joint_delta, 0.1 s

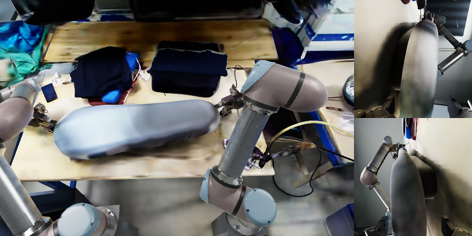R joints 59 -47 92 -53 -51 99, 475 -244 78, -34 93 -11, -2 -13 -99, 80. L joints 120 -33 64 -37 -128 -97, 444 526 79, -39 -92 -9, 2 -11 99, 81. Camera -103 -20 1004, 52 -3 -86, -7 -100 -1

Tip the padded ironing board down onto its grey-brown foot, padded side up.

R473510431564473495501 L523544370588521504500
